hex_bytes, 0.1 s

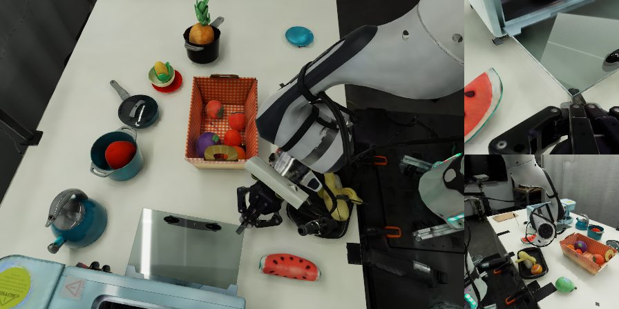R 34 702 166, -54 58 -60, -74 0 67, 0. Camera 748, 1 89 46, 100 -2 0

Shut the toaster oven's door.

8DB7E67D18047F67F8FFE
